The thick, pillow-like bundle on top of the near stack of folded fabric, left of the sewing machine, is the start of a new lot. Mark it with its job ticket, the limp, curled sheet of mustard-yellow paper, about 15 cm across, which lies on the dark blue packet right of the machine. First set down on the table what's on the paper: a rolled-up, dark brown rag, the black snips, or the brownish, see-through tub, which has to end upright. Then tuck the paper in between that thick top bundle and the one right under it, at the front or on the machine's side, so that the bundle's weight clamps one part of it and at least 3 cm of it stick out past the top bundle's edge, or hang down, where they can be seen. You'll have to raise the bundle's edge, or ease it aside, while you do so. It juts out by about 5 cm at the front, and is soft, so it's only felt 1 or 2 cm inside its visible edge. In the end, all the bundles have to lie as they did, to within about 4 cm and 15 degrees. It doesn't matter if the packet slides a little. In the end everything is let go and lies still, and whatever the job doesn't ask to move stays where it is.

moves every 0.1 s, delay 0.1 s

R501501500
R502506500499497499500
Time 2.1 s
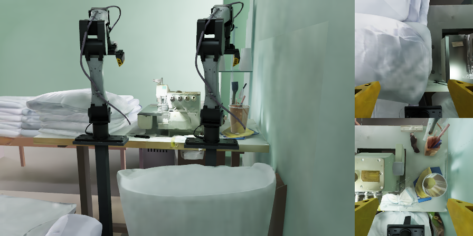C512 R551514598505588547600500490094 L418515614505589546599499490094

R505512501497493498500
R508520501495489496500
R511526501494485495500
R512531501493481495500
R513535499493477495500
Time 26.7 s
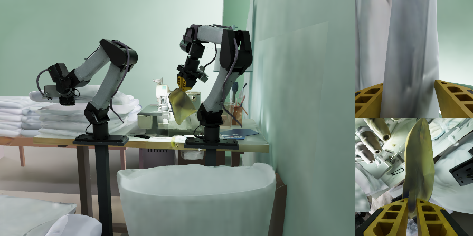C512 R503539564467593515560533427008 L370547601477529593494404528057

R458501489496503512500 L489477507488495507500
R472505491495504508500 L488483504491494507500
R474506493495503506500 L488484504491494508500
R469504495497502507500 L487482504490494508500
R461501495499500508500 L487478506489494509500
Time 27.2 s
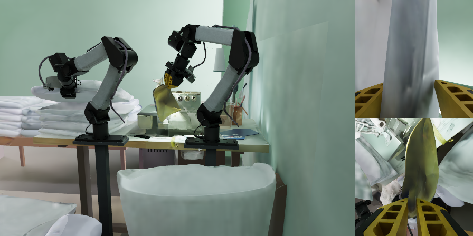C512 R486535561450585516555545430008 L372539605478539589495408539057

R474506497497502504500 L486483503491494509500
R475507500498502504500 L485483503492494510500
R469504502501501506500 L485482504491494510500
R462503501502499507500 L485481505490494510500
R475508500 L484484502492494510500
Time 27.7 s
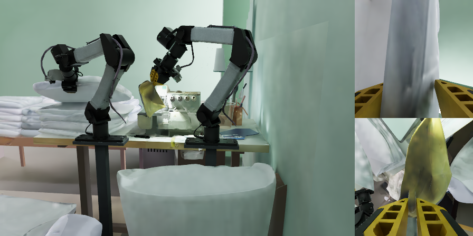C512 R472532560441579517551553432008 L373535608479546586496411546057

R475509503501501502500 L484486501493494510500
R469506505503501505500 L484486500493494510500
R462504506505500506500 L484485501493493510500
R476509505503501502500 L484487500494494509500
R476512508504501502500 L484490498495494509500
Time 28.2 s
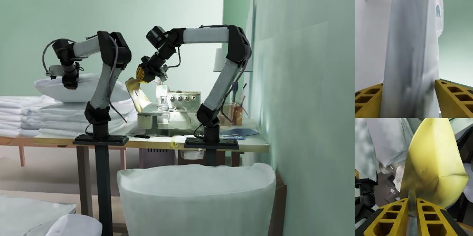C512 R457529561432571519546562436008 L373532610479551584497414551057

R471510513507502504500 L484491497496494509500
R464513514509501504500 L484492496496493509500
R478520510506501499500 L484492496496493509500
R482526515508503498500 L484492496496493509500
R480527522511504499500 L484493496497494508500
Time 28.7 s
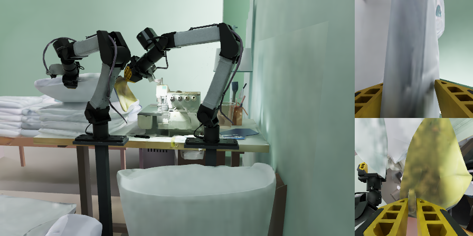C512 R444528566425561527539572443008 L373531611478552583498415553057

R477530525513504498500 L485494496498494507500
R483539528514506495500 L486495496498494506500
R488541531516507495500 L488495496499494504500
R493541531515507494500 L490495497499494503500
R497544533515508492500 L492497497500495501500
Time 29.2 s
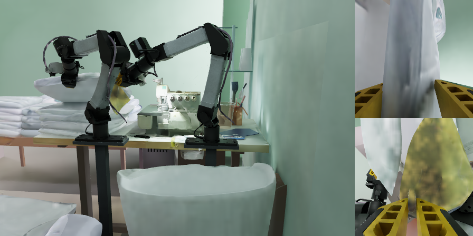C512 R432533576424549542529584453008 L371531611475553581502416555057

R499544536515509493500 L493497497500496501500
R502542533513508493500 L493498497500496501500
R505543536513509493500 L494498497500496500500
R504541539513510495500 L494498497500496500500
R505538533511508494500 L494498498500496500500
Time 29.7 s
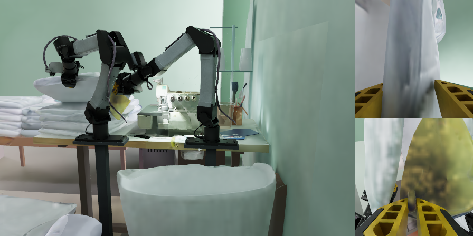C512 R426543589427536559520593469008 L371531610474553581502417555057

R502539533509507493500 L495498498501497500500
R496534534509506496500 L496499498
R492532535509506497500 L498499498
R496523526507504497500
R493510522506502498500
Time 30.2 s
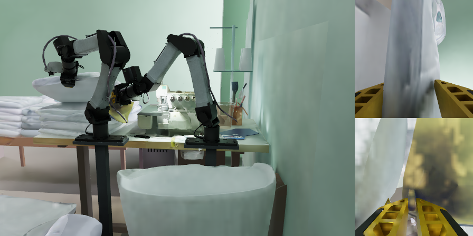C512 R422554599432531566519595475008 L370530610472553580501417556056

R490502520505501500500
R487502520505501500500 L503500501
R490507518504500499500 L504500501
R493508516503500498500 L504500501
R495507515503500499500 L504500502
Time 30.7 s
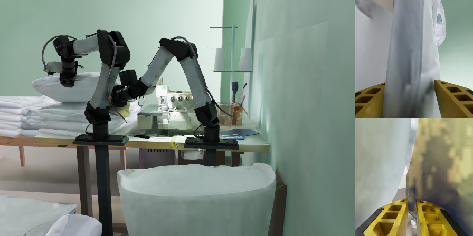C512 R417555605432527568517596479008 L369530609470553579501417556056

R495505513 L504500502
R495506512 L504500502
R495507511 L504500502
R496507511503499499500 L504500502
R498507510502499498500 L504500501
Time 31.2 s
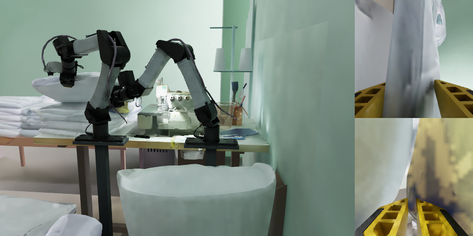C512 R413555607432525569516597481008 L369530609470553579500417556056

R500507508502499498500 L504500501
R502506507 L504500501
R502507507 L504500501
R502507507 L504500501
R502507507 L503500501
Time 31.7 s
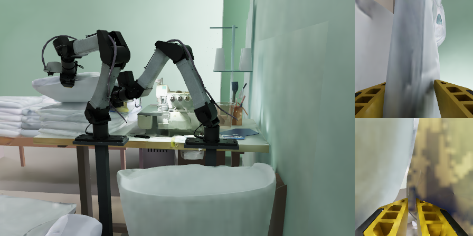C512 R413555608432524569516597482008 L369530609470553580500417555055

R502506505 L503500501
R501502502 L503500501
L503500501
L502500501
L502500501
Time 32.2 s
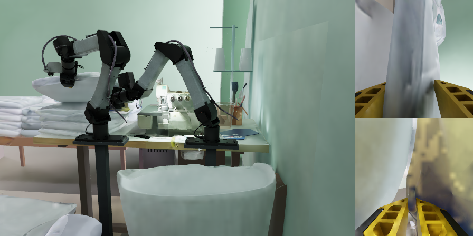C512 R413557609432524569517597483008 L369530609470553580499417555055

L502500501
L502500501
L502500501
L502500501
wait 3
R501501500500500500514
R501501500500500500512
R501502500499500500507
R500502500
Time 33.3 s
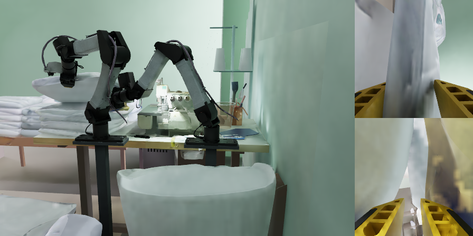C512 R413556610431524569517597483020 L369531609470553580499416555055

hold
R500502499
R510499488499499498500
R519497477498499497500
R521494474498499498500
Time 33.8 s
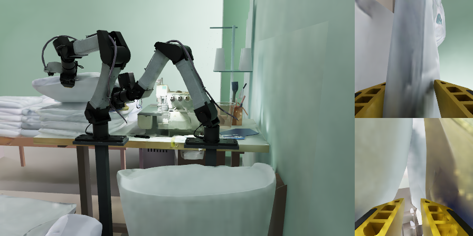C512 R415558609432526569519597482020 L369531609471553580499416555055

R523483470498499500500
R524483464498498499500
R521485468
R522483468499499501500
R525487466498499499500
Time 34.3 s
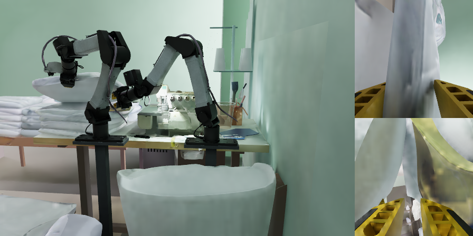C512 R425556598431531565524595480020 L369531609471553580500416555055

R523489469
R523485469498500500500 L499505497502500500500
R526488468497500499500 L499510494505500500500
R524490471 L499511494505500499500
R514490482 L499518490508500498505
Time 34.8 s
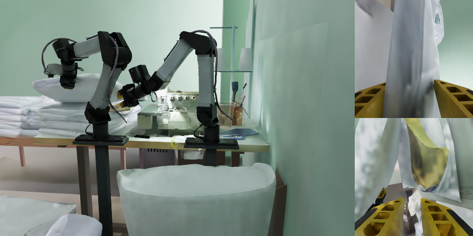C512 R433553586431537562528593477020 L369533608471550581500415552055

R508494491 L498526486512500497500
R506500495 L498533483515500496500
R506500495 L498535484515500495500
R505499495 L499534486515499494500
R505499495 L499531489513499494500
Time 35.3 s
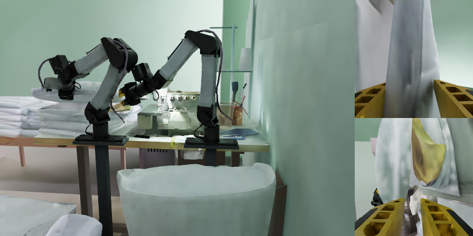C512 R435552584431536562527593476020 L369544603472534590501406535054

R504498496 L499523493510499494500
R502497498 L498519495508500493500
R501499499 L498517495507499493500
L498516496507499493500
L499514497506499493500
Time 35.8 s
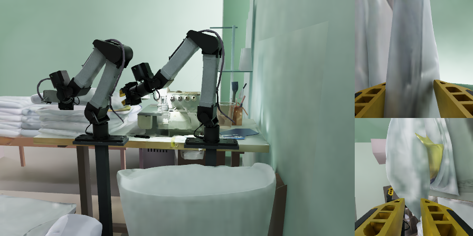C512 R436551583431536563526593476020 L369553600472521594500403522054

L498512497505499493500
L498510498505499493500
L498510498505499493500
L498510498504499493500
L498510498504499493500
